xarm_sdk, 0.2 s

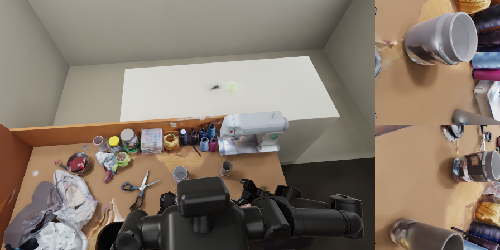R 228 -216 83, 43 66 -62, 84 -54 0, 106. L 213 102 76, 65 -41 -64, -53 -85 0, 106. Camera -94 38 1325, 53 -2 -85, -8 -100 -2
right.set_servo_cartesian([228.0, -215.6, 82.5, 179.8, -51.7, 57.3])
right.set_gripper_position(847)
left.set_servo_cartesian([212.8, 101.7, 76.4, -179.8, -50.2, -32.3])
left.set_gripper_position(847)

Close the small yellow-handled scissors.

right.set_servo_cartesian([232.9, -244.5, 73.4, 180.0, -47.7, 56.7])
right.set_gripper_position(846)
left.set_servo_cartesian([212.6, 101.6, 76.3, -179.6, -50.2, -32.4])
left.set_gripper_position(850)
